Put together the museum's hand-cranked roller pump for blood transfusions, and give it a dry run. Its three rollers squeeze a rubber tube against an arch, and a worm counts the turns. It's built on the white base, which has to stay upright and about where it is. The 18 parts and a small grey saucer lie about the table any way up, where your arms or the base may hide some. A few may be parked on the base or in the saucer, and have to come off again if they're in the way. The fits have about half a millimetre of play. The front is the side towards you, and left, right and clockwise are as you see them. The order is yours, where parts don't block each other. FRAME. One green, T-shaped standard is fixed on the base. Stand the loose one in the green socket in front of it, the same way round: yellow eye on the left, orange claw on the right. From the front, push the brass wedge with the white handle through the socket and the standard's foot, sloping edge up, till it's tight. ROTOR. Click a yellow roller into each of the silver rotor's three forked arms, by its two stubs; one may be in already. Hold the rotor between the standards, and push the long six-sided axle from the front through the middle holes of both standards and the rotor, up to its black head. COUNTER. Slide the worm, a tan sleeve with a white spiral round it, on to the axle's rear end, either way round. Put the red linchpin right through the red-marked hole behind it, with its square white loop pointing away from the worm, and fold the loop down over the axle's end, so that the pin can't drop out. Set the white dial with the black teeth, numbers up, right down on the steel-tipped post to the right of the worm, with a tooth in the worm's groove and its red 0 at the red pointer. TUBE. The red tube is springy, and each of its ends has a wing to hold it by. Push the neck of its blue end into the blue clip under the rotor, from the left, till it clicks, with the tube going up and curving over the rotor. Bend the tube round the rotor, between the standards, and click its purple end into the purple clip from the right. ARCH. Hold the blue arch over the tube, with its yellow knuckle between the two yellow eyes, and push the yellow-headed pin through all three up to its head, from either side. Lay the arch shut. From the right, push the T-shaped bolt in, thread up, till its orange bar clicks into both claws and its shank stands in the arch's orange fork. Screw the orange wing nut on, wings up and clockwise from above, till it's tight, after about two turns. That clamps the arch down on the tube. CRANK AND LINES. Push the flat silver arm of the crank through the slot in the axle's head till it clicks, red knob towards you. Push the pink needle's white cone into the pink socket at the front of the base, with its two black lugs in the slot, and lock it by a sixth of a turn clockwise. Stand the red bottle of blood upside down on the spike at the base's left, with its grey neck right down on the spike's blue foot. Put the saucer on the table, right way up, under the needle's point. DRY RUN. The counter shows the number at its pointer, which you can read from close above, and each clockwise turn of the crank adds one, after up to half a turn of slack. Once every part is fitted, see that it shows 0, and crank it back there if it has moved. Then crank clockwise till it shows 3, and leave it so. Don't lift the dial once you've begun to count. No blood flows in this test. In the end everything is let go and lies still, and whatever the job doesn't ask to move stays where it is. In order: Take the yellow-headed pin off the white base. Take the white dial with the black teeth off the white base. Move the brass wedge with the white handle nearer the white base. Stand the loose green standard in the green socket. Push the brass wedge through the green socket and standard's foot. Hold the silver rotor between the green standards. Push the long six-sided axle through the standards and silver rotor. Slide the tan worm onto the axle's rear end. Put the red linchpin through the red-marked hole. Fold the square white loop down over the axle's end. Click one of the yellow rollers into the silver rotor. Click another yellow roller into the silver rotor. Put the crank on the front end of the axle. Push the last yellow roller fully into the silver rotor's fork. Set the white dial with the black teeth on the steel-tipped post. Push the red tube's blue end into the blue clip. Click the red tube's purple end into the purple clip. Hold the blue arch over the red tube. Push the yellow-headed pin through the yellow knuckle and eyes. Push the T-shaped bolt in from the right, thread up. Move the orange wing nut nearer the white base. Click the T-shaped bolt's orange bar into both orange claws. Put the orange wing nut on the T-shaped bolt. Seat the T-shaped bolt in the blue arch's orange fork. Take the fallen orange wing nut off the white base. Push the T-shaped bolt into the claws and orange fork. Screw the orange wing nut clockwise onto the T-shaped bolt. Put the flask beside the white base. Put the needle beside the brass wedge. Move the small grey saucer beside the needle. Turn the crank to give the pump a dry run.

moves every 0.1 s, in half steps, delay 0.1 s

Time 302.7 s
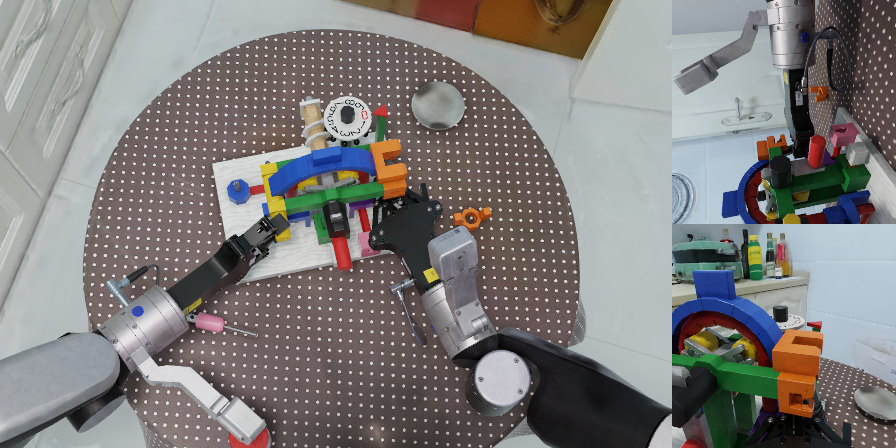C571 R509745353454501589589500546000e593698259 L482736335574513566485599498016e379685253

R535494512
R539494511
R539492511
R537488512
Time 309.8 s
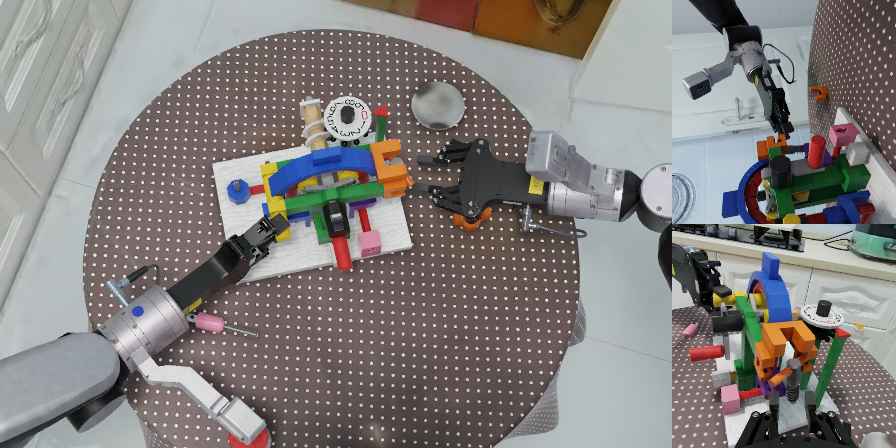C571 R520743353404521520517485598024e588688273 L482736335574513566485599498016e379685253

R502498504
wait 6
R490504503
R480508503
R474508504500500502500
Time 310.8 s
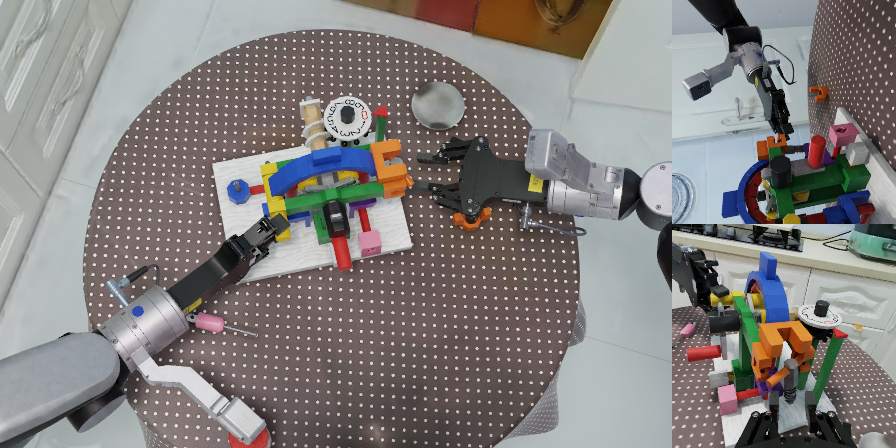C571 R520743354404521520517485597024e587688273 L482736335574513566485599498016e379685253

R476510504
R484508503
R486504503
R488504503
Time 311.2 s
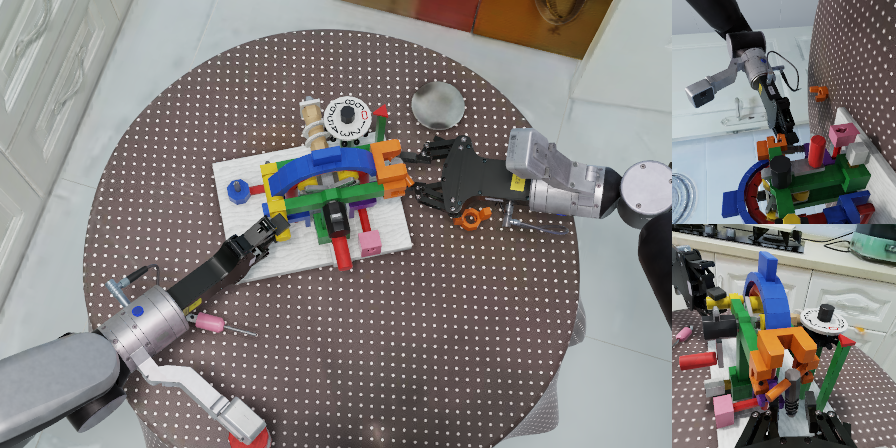C571 R515744355404520520517485597024e584689275 L482736335574513566485599498016e379685253

R488504501
R488504501
R486504503
R484504501
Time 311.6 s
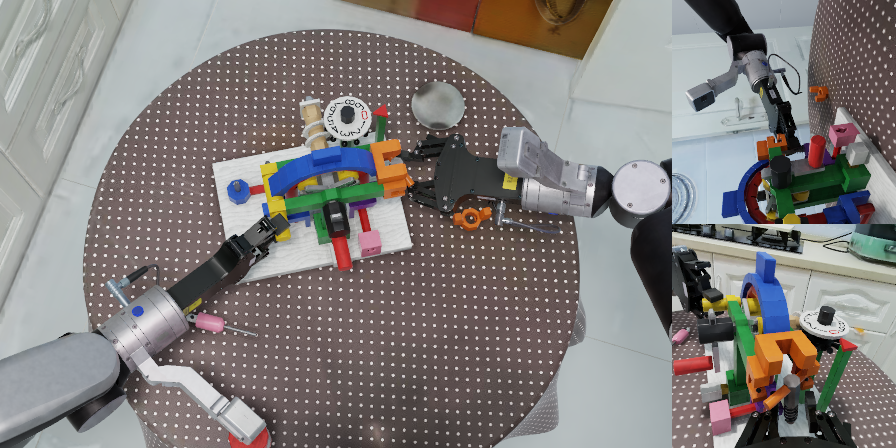C571 R513744355404520520517485597024e583689275 L482736335574513566485599498016e379685253

R490502501498500500476
R498502500498500500476
R500500500500500500486
R500500500500500500487
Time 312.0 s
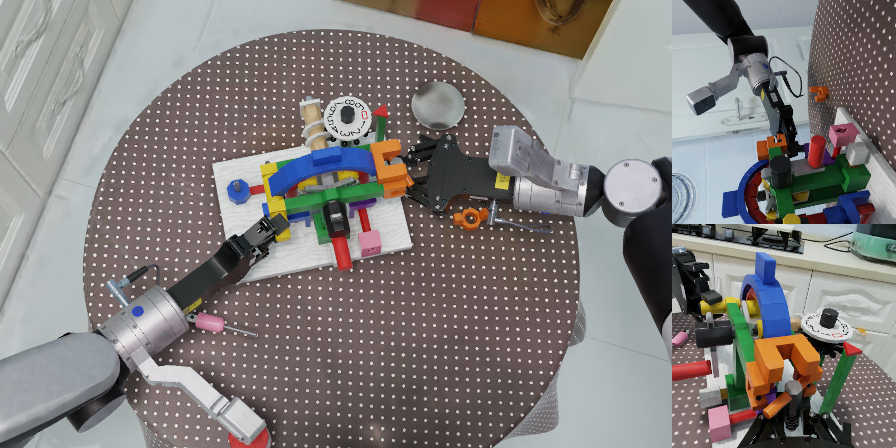C571 R512744355404520520517485597014e582690275 L482736335574513566485599498016e379685253

R500500500500500500487
R500500500500500500487
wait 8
R506502498
R510502495
R510502495
R512502493
R500500500 L496502502
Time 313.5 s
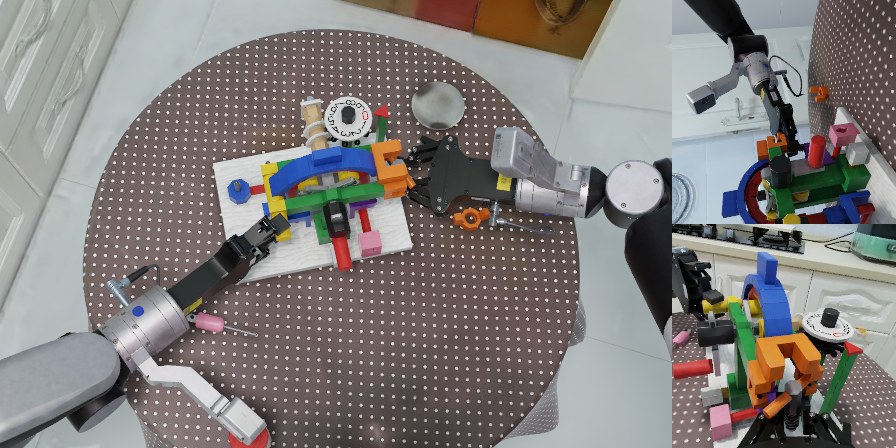C571 R512744355404520520517485597014e582690275 L482736335574513566485599497016e379685253

R500500500 L496502502
L496502502
L496502502
R504500498504500496490 L496502502
R506502496507502491490 L496502502
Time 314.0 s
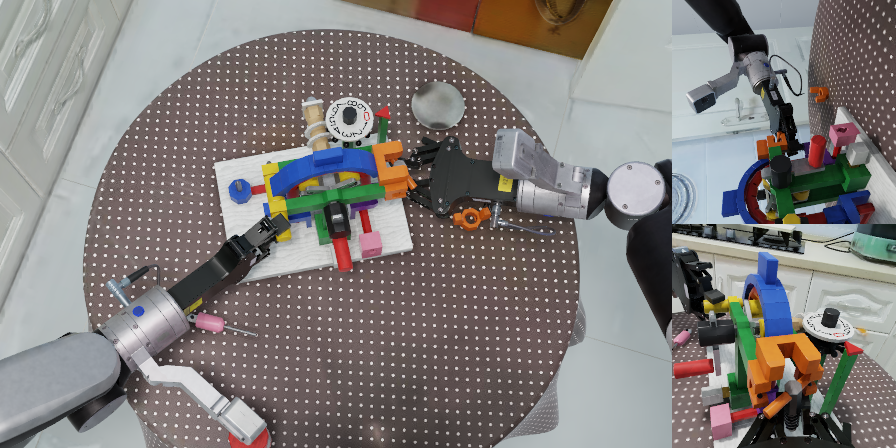C571 R512744355404520520517485597014e583689275 L482736335574513566485599497016e379685253

R509502491507502489490 L496502502
R513502485505500490490 L496502502
R500500500500500500490 L496500502
R500500500500500500490 L496500502
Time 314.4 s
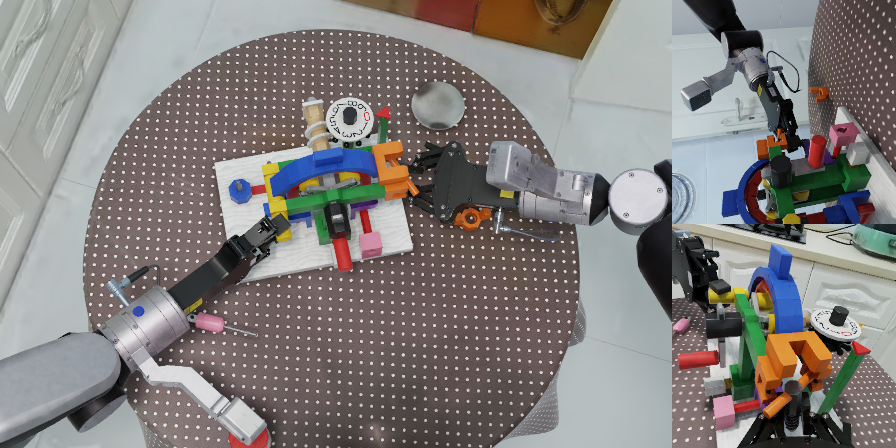C571 R513745353406525522517480597014e589687273 L482736335574513566485599497016e379685253

L496502502
R504500494 L496502502
L496500502
L496502502
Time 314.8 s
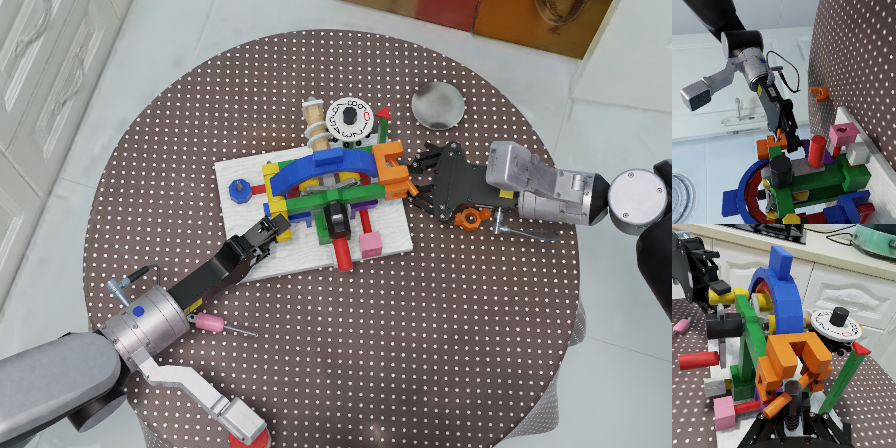C571 R513745353406525522517480596014e589687273 L482736335574513566485599497016e379685253

L496502502
R504502500 L496500502
R504502496 L496502502
R506502494 L496502502
R508502493 L496500502
R508504493 L496502502
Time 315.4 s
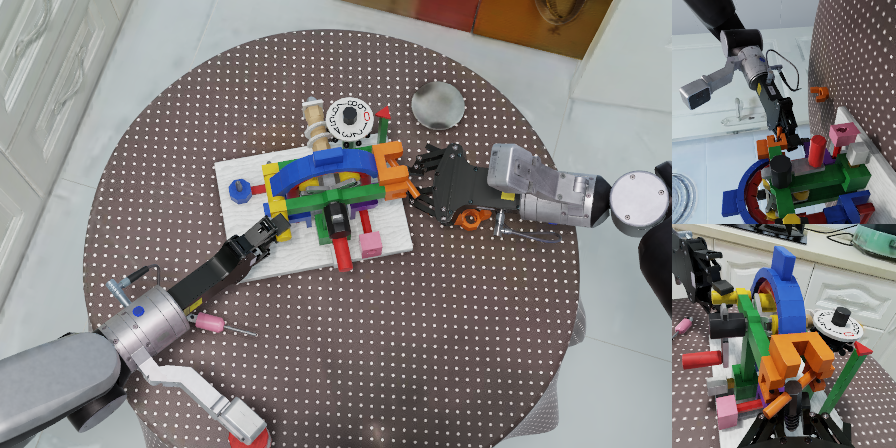C571 R514744352406525521516479596014e590686272 L482736335574513566485599497016e379685253

R507504491 L496502502
R507504491 L496500502
R510502493 L496502502
R512504495 L496502502
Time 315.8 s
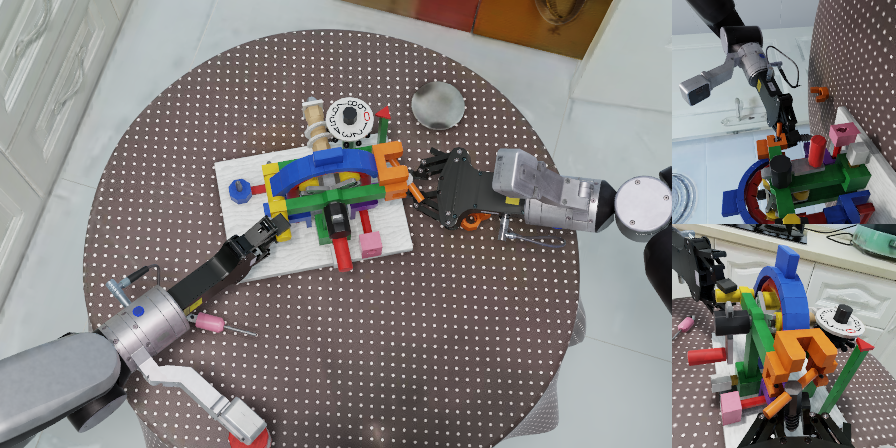C571 R515745351406525522517479596014e591686272 L482736335574513566485599497016e379685253

R516504495 L496500502
R514504499 L496500502
R514502501 L496502502
R514500501 L496502502
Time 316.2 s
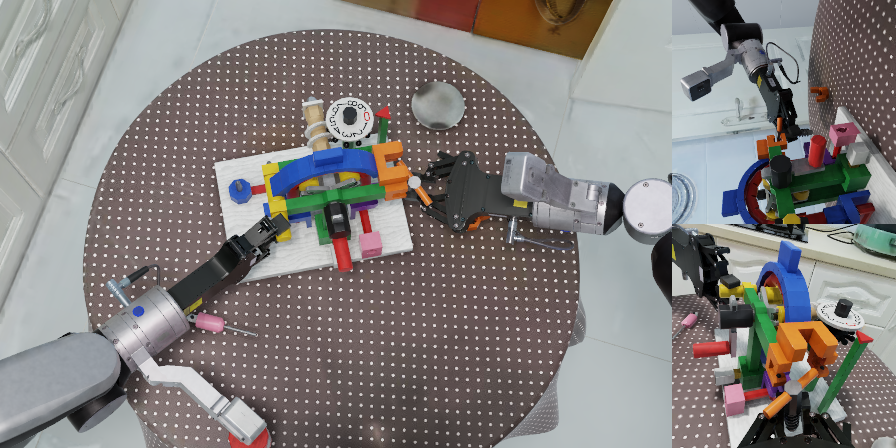C571 R517745350406525521516480597014e592686271 L482736335574513566485599497016e379685253

R516500501 L496500502
R512500503 L496502502
R506500502 L496502502
L496500502
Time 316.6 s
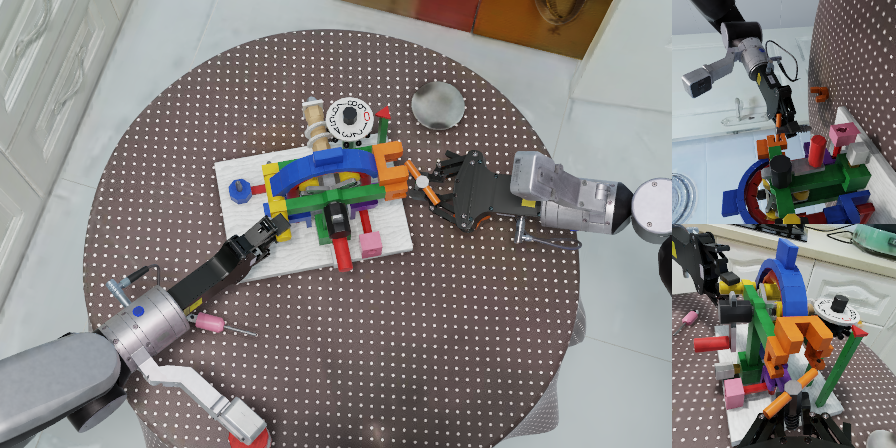C571 R519745351406525521516480596014e593685271 L482736335574513566485599497016e379685253

L496500502
L496502502
L496502502
L496500502
L496500502
R516502493495500480490 L496502502
R531504486489502461490 L496502502
R549494483488502445490 L496500502
R554494474486500435490 L496500502
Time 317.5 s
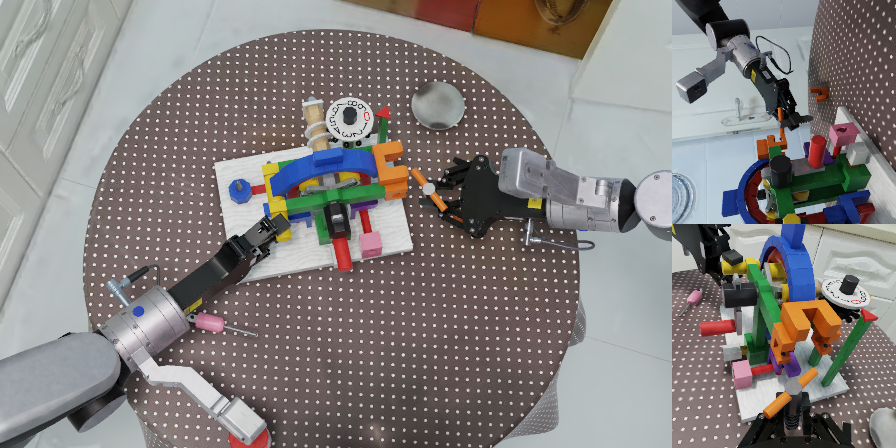C571 R523748348413545520514483598014e598678269 L482736335574513566485599497016e379685253

R544490461487500431490 L496502502
R531492450487502431490 L496502502
R516496433486500433490e506452504 L496500502
R509500423485498431490e487464521 L496500502
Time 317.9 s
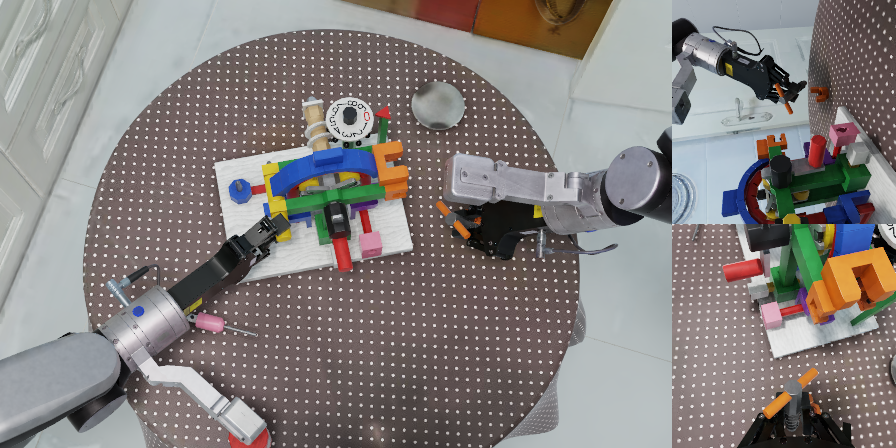C571 R533749338447584513509490599014e605663268 L482736335574513566485599497016e379685253

R507522425484498435490 L496502502
R510544433484498435490 L496502502
R509556457489498457490 L496500502
R497552478497496478490 L496500502
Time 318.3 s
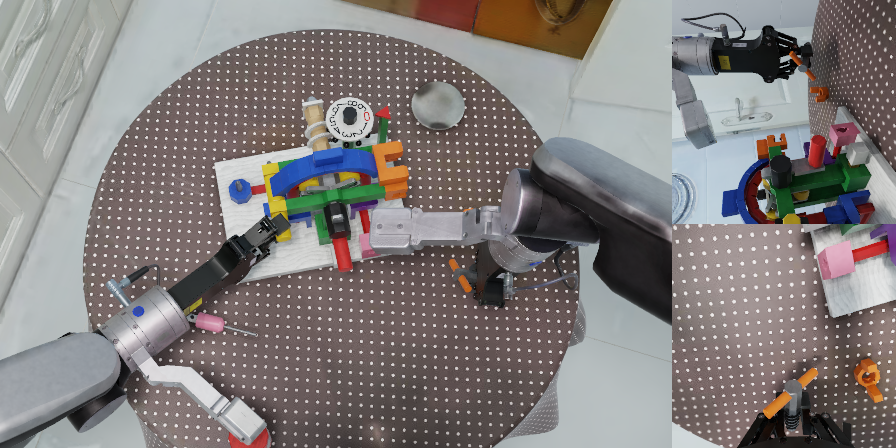C571 R537754325487599503508498600014e599659274 L482736335574513566485599497016e379685253

R506544494499500490490 L496502502
R500532496 L496502502
R502516502 L496500502
R500506500 L496500502
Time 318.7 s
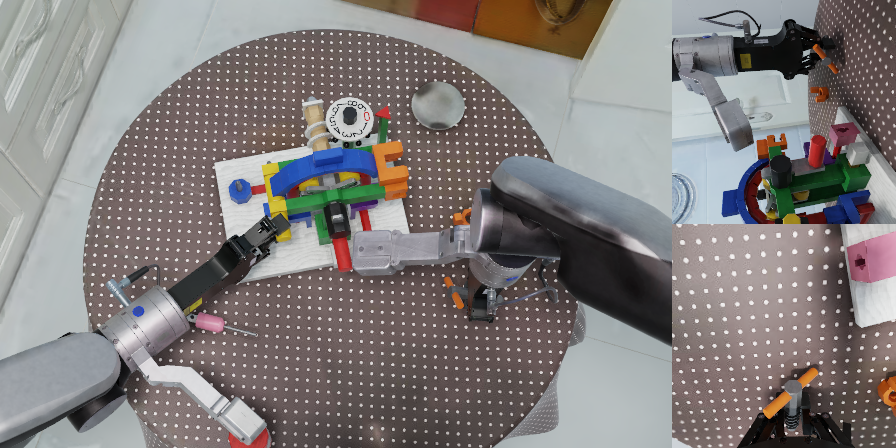C571 R537763322496600500506500600014e595662278 L482736335574513566485599497016e379685253

L496502502
L496502502
L496500502
L496500502
L496502502
L496502502
L496500502
R502504500 L496500502
R500508500 L496502502
R500512500 L496502502
R500512500 L496500502
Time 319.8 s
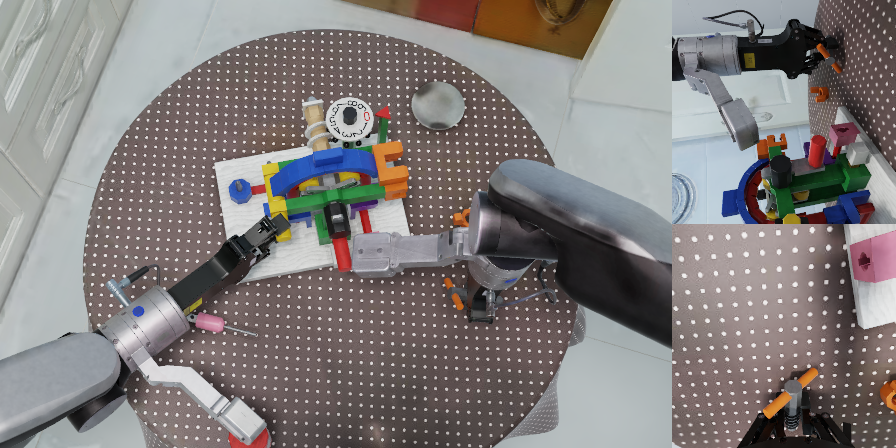C571 R537764322497600501506499600014e594662278 L482736335574513566485599497016e379685253

R500500500 L496500502
R500500500 L496502502
R500498500 L496502502
L496500502
R500500498500500500521 L496500502
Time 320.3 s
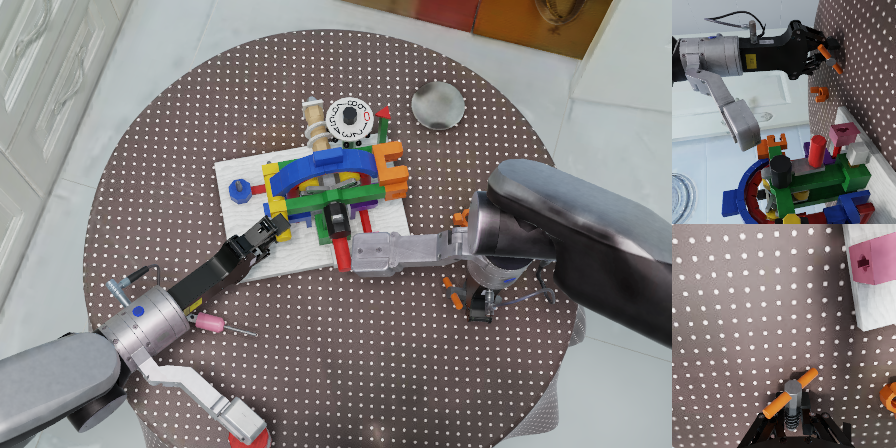C571 R536764323497600501506499600014e594663278 L482736335574513566485599497016e379685253

R500500498500500500521 L496502502
R500500500500500500517 L496502502
L496500502
L496500502
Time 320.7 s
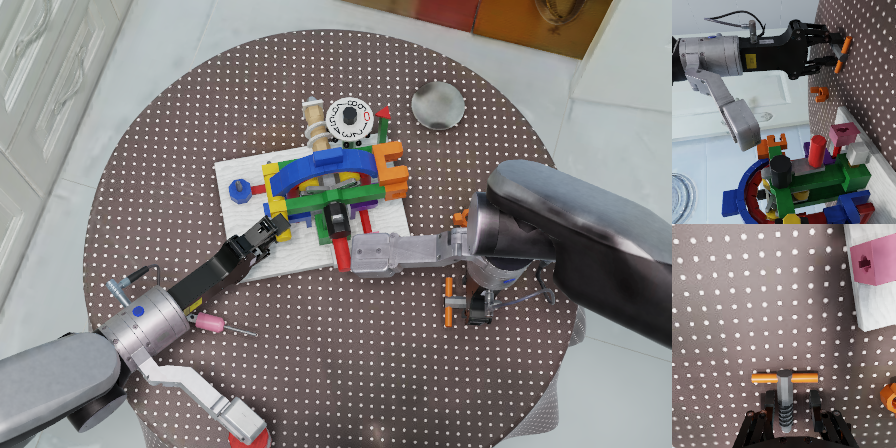C571 R536764323497600501506499600033e594663278 L482736335574513566485599497016e379685253

L496502502
L496502502
L496500502
L496500502
L496502502
L496502502
L496500502
L496500502
L496502502
L496502502
R504488496 L496500502
R507478489500500504500 L496500502
R514482493501500522492 L496502502
R516490497503500538492 L496502502
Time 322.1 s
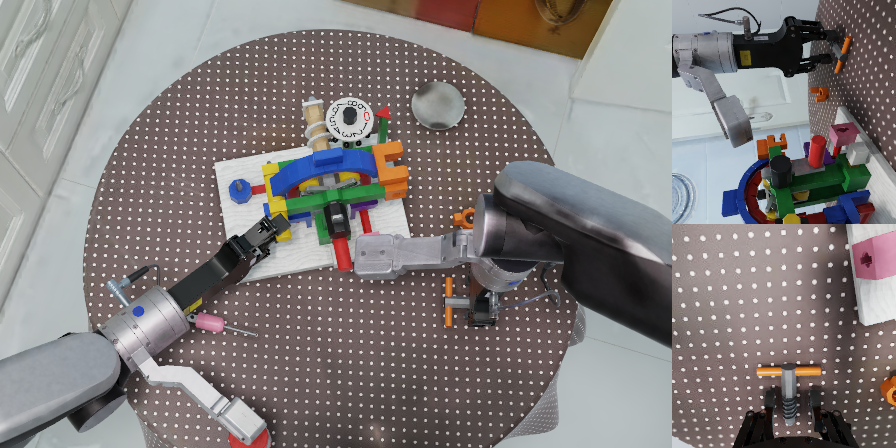C571 R537762322493600501505499600032e597662276 L482736335574513566485599497016e379685253

R526498496503502544494 L496500502
R524500494503502546500 L496500502
R528502496503502546500 L496502502
R528504498501502546500 L496502502
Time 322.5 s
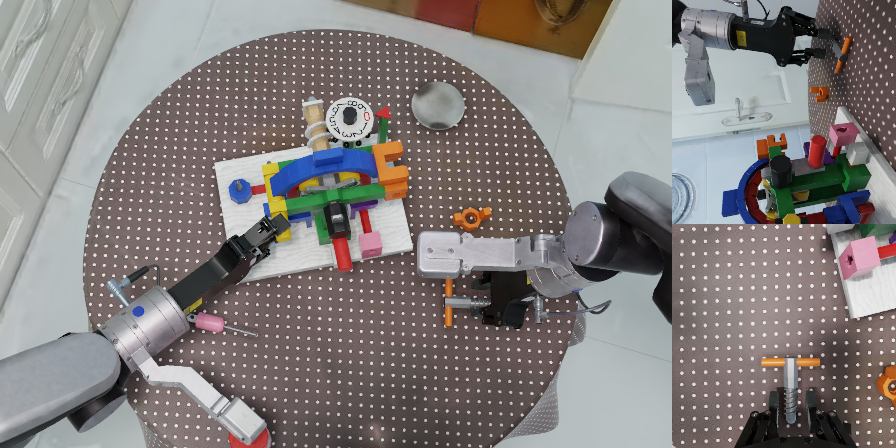C571 R539761321465594503504498600025e608663265 L482736335574513566485599497016e379685253

R528504496501502546500 L496500502
R528504496501502546500 L496500502
R528506496501500546500 L496502502
R526508496501500546500 L496502502
